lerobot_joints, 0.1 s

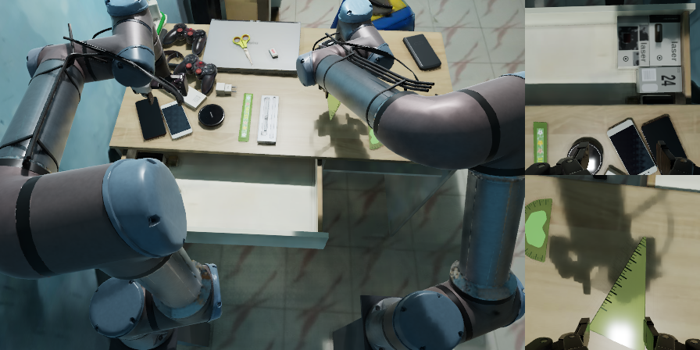R joints -68 -123 -85 -62 90 19, 677 -180 72, 0 0 -100, -7 100 0, 57. L joints -76 -94 -104 -73 90 16, 520 300 213, 0 0 -100, 3 100 0, 72. Camera -84 -6 997, 45 4 -89, 5 -100 -2
{"right_j1.pos": -68.2, "right_j2.pos": -123.4, "right_j3.pos": -85.4, "right_j4.pos": -61.6, "right_j5.pos": 90.4, "right_j6.pos": 18.6, "right_grip.pos": 65, "left_j1.pos": -76.2, "left_j2.pos": -93.9, "left_j3.pos": -103.8, "left_j4.pos": -72.6, "left_j5.pos": 90.2, "left_j6.pos": 16.1, "left_grip.pos": 82}

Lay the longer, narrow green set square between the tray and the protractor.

{"right_j1.pos": -63.9, "right_j2.pos": -119.9, "right_j3.pos": -96.9, "right_j4.pos": -53.5, "right_j5.pos": 90.4, "right_j6.pos": 27.9, "right_grip.pos": 20, "left_j1.pos": -76.2, "left_j2.pos": -93.9, "left_j3.pos": -103.8, "left_j4.pos": -72.6, "left_j5.pos": 90.2, "left_j6.pos": 16.1, "left_grip.pos": 83}
